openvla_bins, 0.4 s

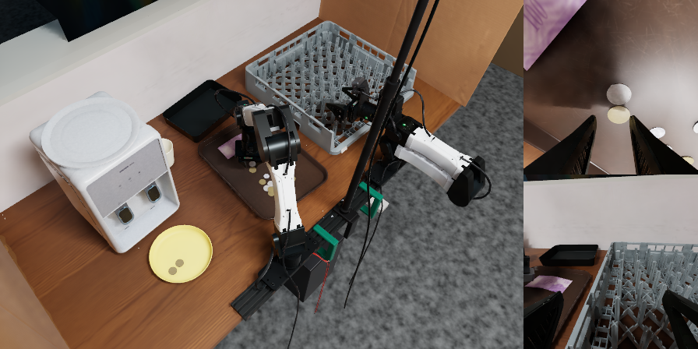R 253 -254 1371, -78 -46 43, 63 -61 48, 93. L -35 -35 1401, -2 58 81, 100 0 2, 32. Camera 1134, 1 -60 -80

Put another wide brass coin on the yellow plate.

128 128 128 128 128 128 255 129 133 131 125 127 127 86
